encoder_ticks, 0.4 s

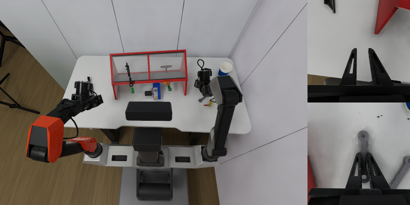R joints 7 120 -47 -26 -15 16, 437 -318 24, 71 -16 -68, -23 -97 -1, 10. L joints -8 73 -41 22 4 -23, 236 303 123, 62 1 -78, 22 -96 17, 21. Camera -194 -37 892, 48 3 -87, 4 -100 -2
2123,3413,1514,1757,1878,2227,10,1952,2880,1582,2294,2095,1791,21

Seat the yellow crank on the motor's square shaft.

2125,3431,1544,1710,1872,2224,0,1952,2880,1582,2294,2095,1791,20
